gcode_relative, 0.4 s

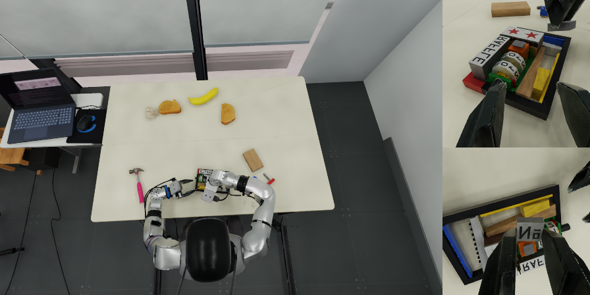R 258 11 85, -3 28 -96, 38 89 24, 21. L 271 90 53, 26 -93 -27, -96 -27 1, 44. Camera 68 -35 1104, 35 -2 -94, -7 -100 0

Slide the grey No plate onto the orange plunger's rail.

T1 G91 G1 X-1.5 Y4.1 Z-5.1 A-12.8 B-5.0 C9.3 S9.7
T2 G91 G1 X-0.6 Y-0.4 Z-0.7 A-0.1 B0.1 C-0.3 S45.2
